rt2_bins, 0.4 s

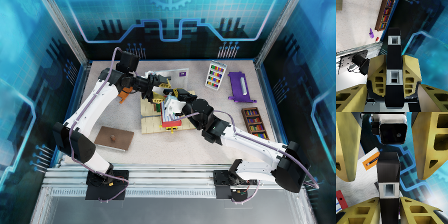R 293 -18 300, 83 55 -11, 39 -42 82, 16. L 282 17 320, -6 -90 -43, 40 -42 81, 51. Camera -152 -7 942, 48 2 -88, 0 -100 -2

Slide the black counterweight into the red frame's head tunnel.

0 128 128 128 128 128 128 255 127 128 128 128 127 128 115
